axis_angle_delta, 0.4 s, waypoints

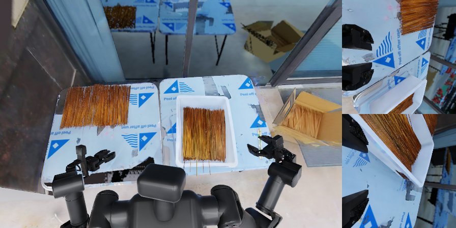R 377 -544 181, 70 40 -59, 49 -87 1, 82. L 332 319 190, 60 -52 -61, -36 -86 37, 29. Camera -2 -14 1288, 47 -3 -88, -5 -100 1

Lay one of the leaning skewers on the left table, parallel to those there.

left position: -3.9 -15.5 1.0; rotation: -0.38 0.88 -0.28 22.7; gripper: 2.2
